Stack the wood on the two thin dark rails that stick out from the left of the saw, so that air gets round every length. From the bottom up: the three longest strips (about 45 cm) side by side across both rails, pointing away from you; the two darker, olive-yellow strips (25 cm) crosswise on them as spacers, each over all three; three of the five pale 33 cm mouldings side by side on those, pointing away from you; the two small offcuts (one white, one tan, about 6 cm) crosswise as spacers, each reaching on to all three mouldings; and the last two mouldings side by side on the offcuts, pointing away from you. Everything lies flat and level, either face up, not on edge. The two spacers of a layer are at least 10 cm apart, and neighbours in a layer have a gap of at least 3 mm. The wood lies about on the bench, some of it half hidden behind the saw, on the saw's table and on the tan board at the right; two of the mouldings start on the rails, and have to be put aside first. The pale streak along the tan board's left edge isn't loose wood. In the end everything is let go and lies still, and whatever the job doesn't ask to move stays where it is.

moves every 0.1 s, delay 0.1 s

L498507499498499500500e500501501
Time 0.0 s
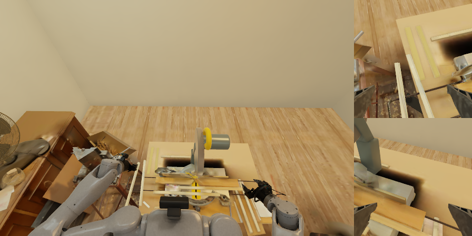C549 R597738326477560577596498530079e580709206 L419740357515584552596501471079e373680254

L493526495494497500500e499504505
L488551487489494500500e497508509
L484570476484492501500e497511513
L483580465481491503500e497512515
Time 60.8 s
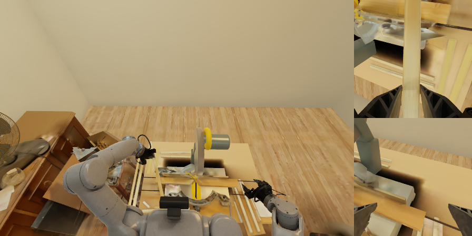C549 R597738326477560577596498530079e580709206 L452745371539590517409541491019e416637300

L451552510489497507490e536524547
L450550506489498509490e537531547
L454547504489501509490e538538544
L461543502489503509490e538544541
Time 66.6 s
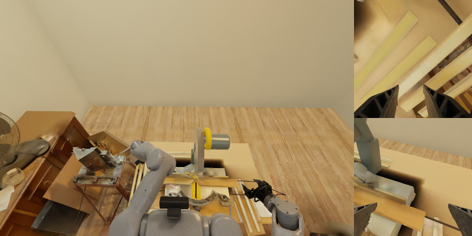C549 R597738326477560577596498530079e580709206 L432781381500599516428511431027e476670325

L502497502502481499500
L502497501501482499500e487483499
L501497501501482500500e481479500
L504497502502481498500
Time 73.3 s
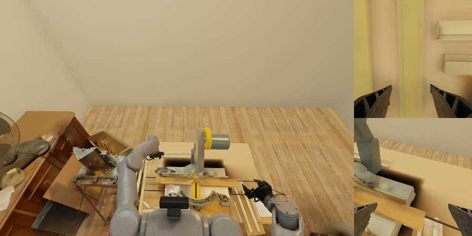C549 R597738326477560577596498530079e580709206 L448811398500600500600500499042e429703337

L500503500
L500500500
L500500500
hold
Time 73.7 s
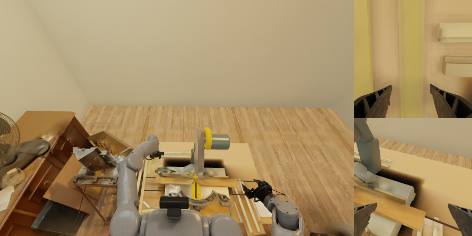C549 R597738326477560577596498530079e580709206 L448811399500600500600500499042e429703337

hold
hold
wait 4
L500500500500500500460
L500500500500500500460
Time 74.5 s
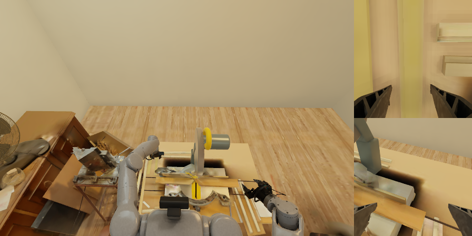C549 R597738326477560577596498530079e580709206 L448811399500600500600500499035e429703337

L500500500500500500472
L500500500500500500477
L500500500500500500477
L500500500500500500477
L500487499
L500474498500502500490
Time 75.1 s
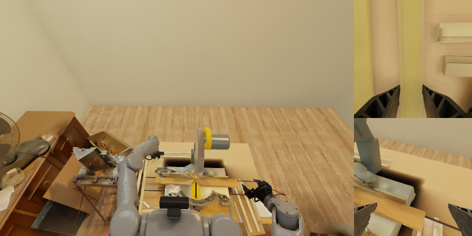C549 R597738326477560577596498530079e580709206 L448811398500600500600500498024e429701337

L500459495501510500490
L501454489502517500490
L501454484502519499490
L500457482501519499490
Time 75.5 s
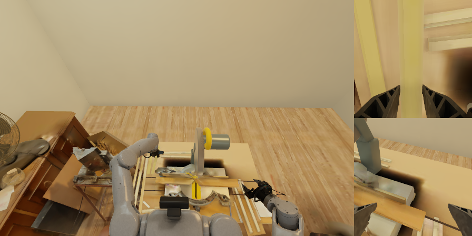C549 R597738326477560577596498530079e580709206 L449796394499600501598501481023e422688335

L500461480501519500490e484460487
L501463479501519499490e488460486
L498465478502519500490
L497467478502519500490
